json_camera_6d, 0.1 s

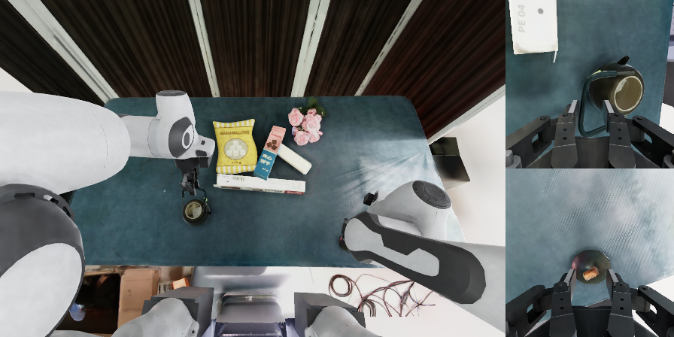R 323 228 686, -6 55 83, 89 41 -20, 37. L -203 65 740, -1 76 65, -6 64 -76, 30. Camera 775, -2 -40 -92
{"right": {"position": [0.323, 0.228, 0.686], "rotation": [0.446, -0.731, 0.516, 0.893, 0.405, -0.198], "gripper": 0.037}, "left": {"position": [-0.203, 0.065, 0.740], "rotation": [0.998, 0.046, -0.038, -0.059, 0.644, -0.763], "gripper": 0.030}}

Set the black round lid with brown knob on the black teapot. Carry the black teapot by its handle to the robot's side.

{"right": {"position": [0.322, 0.239, 0.701], "rotation": [0.453, -0.727, 0.517, 0.889, 0.410, -0.202], "gripper": 0.037}, "left": {"position": [-0.202, 0.065, 0.753], "rotation": [0.998, 0.043, -0.039, -0.058, 0.658, -0.750], "gripper": 0.029}}
